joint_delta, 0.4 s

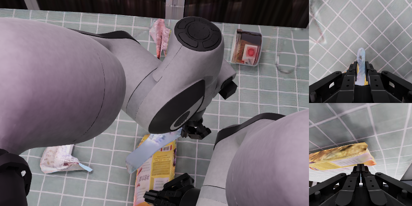R joints 25 8 0 -163 128 137 -37, 299 -12 43, 25 71 -66, -95 31 -2, 1. L joints -32 18 -2 -129 1 146 -36, 447 -55 85, 0 1 -100, -70 -71 0, 15. Camera 86 -44 890, 45 6 -89, 13 -99 0

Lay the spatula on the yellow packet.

R505485505471497510502499 L500505500504500499502485
